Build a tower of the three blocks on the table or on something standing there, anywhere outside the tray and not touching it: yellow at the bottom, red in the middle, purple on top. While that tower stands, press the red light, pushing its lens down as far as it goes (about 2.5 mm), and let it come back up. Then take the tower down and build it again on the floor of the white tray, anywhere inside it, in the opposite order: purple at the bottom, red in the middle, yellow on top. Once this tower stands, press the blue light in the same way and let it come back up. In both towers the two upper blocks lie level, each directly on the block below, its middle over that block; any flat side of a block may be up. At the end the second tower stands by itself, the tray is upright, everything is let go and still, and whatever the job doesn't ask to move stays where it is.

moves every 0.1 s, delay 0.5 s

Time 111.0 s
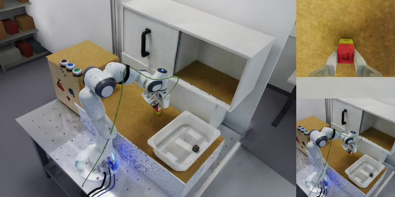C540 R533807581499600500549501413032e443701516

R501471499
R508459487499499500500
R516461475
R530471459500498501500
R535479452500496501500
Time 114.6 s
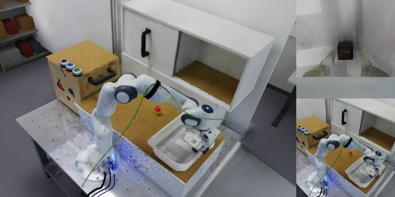C540 R592813498499600500565500424045e481711518

hold
R500499500500500500460
R500500500500500500460
R500500500500500500469
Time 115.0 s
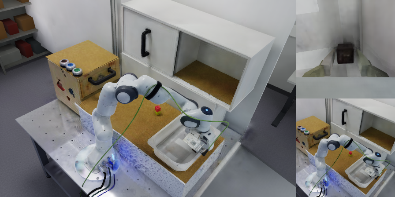C540 R592815498500600500565500424045e482711518

R500500500500500500469
R500500500500500500469
R500487501
R499474501
R494460506
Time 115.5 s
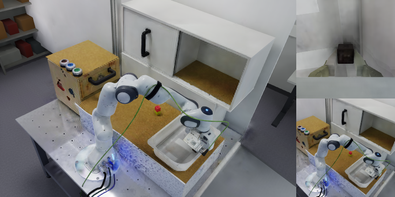C540 R592815498500600500565500424032e481711518

R490458510
R490470512500501501490
R491481510
R495494504
R497498502
R498500500
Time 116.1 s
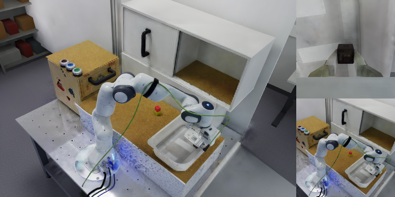C540 R591801500500600500565500424032e477709517

hold
hold
hold
hold
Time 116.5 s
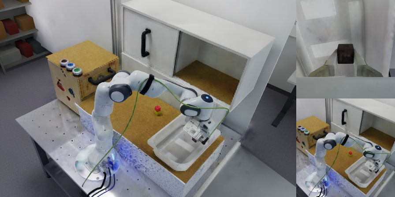C540 R589796503499600501564501423032e473707517

hold
hold
hold
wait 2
R494490507
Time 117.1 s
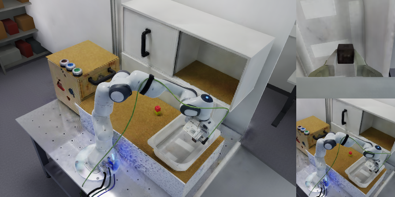C540 R589796503499600500564501423032e472707516

R489479514500501500490
R476474533500502500490
R467479545500502500490
R462488553499502500490
R463490550499503500490
R463492549500504500490
R463493551500503500490
R462494551500503500490
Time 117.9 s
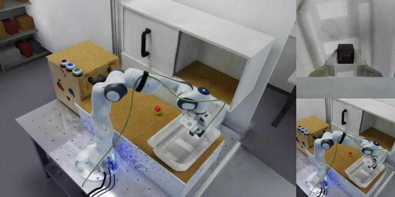C540 R580787515499600501562501422032e463704515

R463494551500504500490
R463496551500503500490
R462498552500503500490
R463503552500503500490
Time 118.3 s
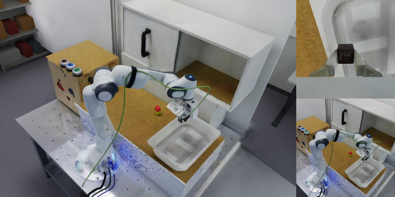C540 R564783538499600501559501419032e449702512

R463507552500503500490
R470517544
R476524536500502499490
R488532518
